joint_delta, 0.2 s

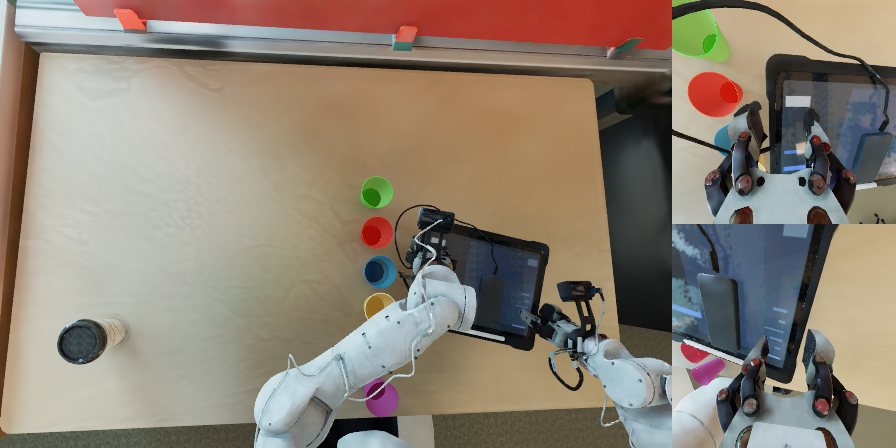R joints -115 -21 113 -125 -8 26 62, 346 -345 158, 40 20 -90, -1 -97 -22, 50. L joints 37 -97 -38 -74 58 45 -73, 495 -105 155, 44 -24 -87, -18 -97 18, 53. Camera 448 199 1008, 12 -10 -99, -1 -99 10

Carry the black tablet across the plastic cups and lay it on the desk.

R394396636500462415543495 L488400515591489475543495
